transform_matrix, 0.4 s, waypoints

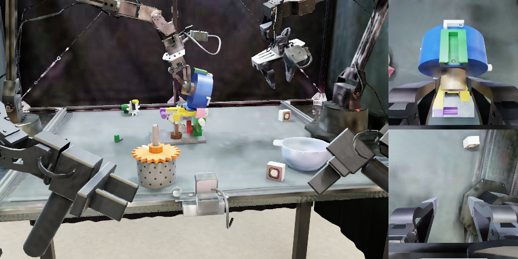R 37 -277 178, 28 -27 -92, 16 -93 32, 46. L 66 -4 157, 2 -42 -91, -100 -6 0, 36. Camera -1022 106 369, 95 -11 -30, -12 -99 0
right matrix: 0.947 0.158 0.279 0.037 0.236 -0.933 -0.272 -0.277 0.217 0.323 -0.921 0.178; gripper: 0.046
left matrix: 0.050 -0.998 0.024 0.066 -0.905 -0.056 -0.422 -0.004 0.423 -0.001 -0.906 0.157; gripper: 0.036

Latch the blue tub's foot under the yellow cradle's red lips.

right gripper: 0.045
left matrix: 0.048 -0.999 0.026 0.067 -0.873 -0.054 -0.485 -0.003 0.486 0.001 -0.874 0.156; gripper: 0.001
